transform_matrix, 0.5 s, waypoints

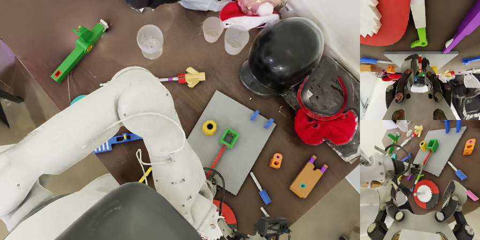R 270 -146 150, 36 80 -49, 62 -59 -52, 120. L 292 -21 37, 36 8 -93, -22 97 0, 7. Camera 203 -3 1264, 13 12 -98, 69 -72 0
right matrix: 0.700 0.618 0.358 0.270 0.116 -0.593 0.796 -0.146 0.705 -0.516 -0.487 0.150; gripper: 0.120
left matrix: -0.904 -0.223 0.364 0.292 -0.208 0.975 0.080 -0.021 -0.373 -0.003 -0.928 0.037; gripper: 0.007

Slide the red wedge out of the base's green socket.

right matrix: 0.700 0.618 0.358 0.270 0.116 -0.593 0.797 -0.146 0.704 -0.516 -0.487 0.150
left matrix: -0.907 -0.233 0.351 0.291 -0.219 0.972 0.081 -0.021 -0.361 -0.004 -0.933 0.029; gripper: 0.020
